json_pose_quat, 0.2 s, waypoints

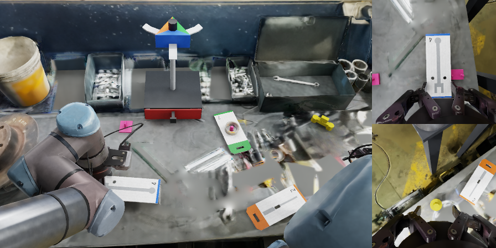R 311 -478 61, 0 1 -100, 54 84 0, 87. L 380 190 45, 0 0 -100, -100 9 0, 70. Camera 5 3 847, 59 -4 -81, -3 -100 3
{"right": {"position": [0.311, -0.478, 0.061], "rotation": [0.003, -0.283, -0.959, -0.002], "gripper": 0.087}, "left": {"position": [0.380, 0.190, 0.045], "rotation": [0.000, 0.674, -0.738, -0.002], "gripper": 0.070}}

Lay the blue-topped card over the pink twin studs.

{"right": {"rotation": [0.002, -0.283, -0.959, -0.001], "gripper": 0.088}, "left": {"position": [0.357, 0.192, 0.044], "rotation": [0.000, 0.674, -0.738, -0.001], "gripper": 0.031}}
